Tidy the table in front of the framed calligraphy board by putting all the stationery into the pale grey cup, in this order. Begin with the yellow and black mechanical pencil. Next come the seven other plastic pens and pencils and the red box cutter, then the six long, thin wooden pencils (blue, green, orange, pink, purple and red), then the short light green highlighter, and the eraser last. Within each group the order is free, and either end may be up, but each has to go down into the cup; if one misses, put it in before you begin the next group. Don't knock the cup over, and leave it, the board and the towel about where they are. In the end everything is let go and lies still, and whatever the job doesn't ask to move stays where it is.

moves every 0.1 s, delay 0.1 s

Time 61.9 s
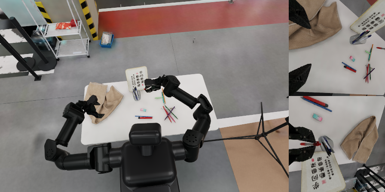C561 R490807434443580520496473596009e584759360 L411820393551582528548500412095e372755291

R466483502489518517491
R466489506489518517491
R467495510489518516492
R473503512490516514492
R480507512491514512491
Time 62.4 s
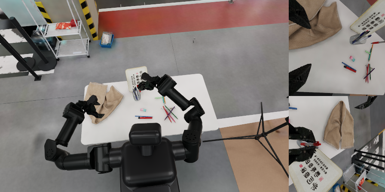C561 R476802438431568526529492595009e573767360 L411820393551582528548500412095e372755291

R489509509493509508491
R493506505496505506492
R498502503498503503491
hold
hold
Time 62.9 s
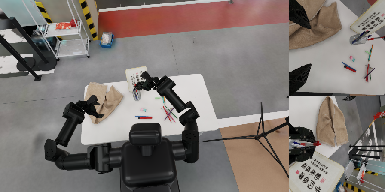C561 R472805441427562529540504591009e567773358 L411820393551582528548500412095e372755291

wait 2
R501504501500500499506
R501507501
R502515499
R502522498499500499500
R505529496
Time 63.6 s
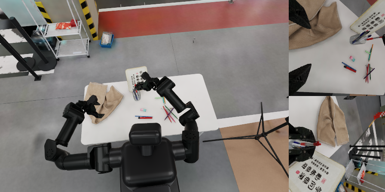C561 R472809441428563529540504591009e567773357 L411820393551582528548500412095e372755291

R504528495
R503530496499500499500
R503531498498500498500
R501529500497500498500
R498527500497500498500
